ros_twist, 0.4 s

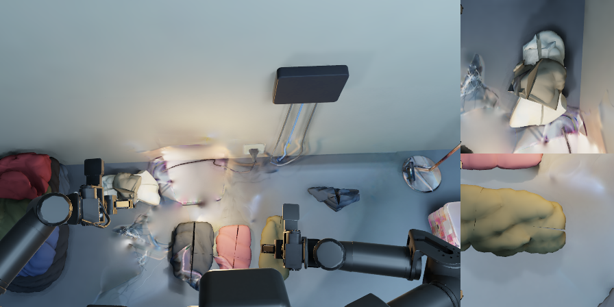R 254 -154 115, 18 -1 -98, -4 -100 0, 107. L 369 382 200, 26 2 -97, 9 -100 0, 107. Camera 42 19 1328, 41 0 -91, 0 -100 0

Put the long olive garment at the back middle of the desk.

right_twist: {linear: {x: -0.028, y: 0.024, z: -0.008}, angular: {x: -0.01, y: 0.00, z: -0.21}}
right_gripper: {position: 0.106}
left_twist: {linear: {x: 0.000, y: 0.000, z: 0.000}, angular: {x: 0.00, y: 0.00, z: 0.00}}
left_gripper: {position: 0.107}
